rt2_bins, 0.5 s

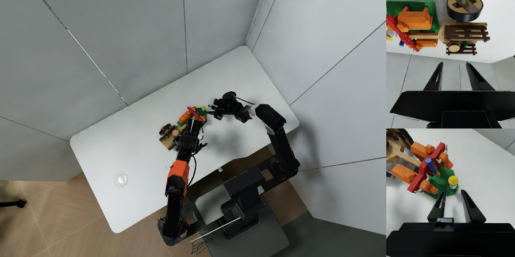R 456 -127 67, 52 56 -64, 73 -69 0, 31. L 385 88 178, 48 15 -87, -31 95 -1, 49. Camera 119 148 1462, 20 -10 -98, -46 -89 0

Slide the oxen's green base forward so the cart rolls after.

0 136 139 122 128 128 128 169 128 129 128 126 126 128 121
